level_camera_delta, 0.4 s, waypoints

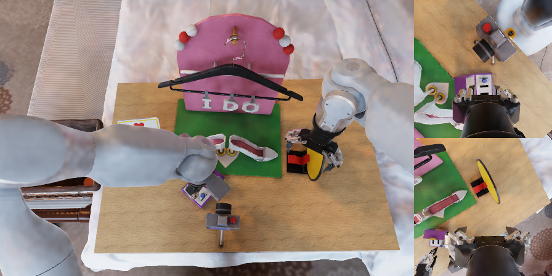R 246 746 263, -2 99 -14, 83 -6 -56, 100. L -39 896 224, 0 100 1, -71 1 -71, 45. Camera 1077, -2 91 41, 100 2 0

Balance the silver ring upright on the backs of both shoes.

R500500500500500500501 L503566498499494499499
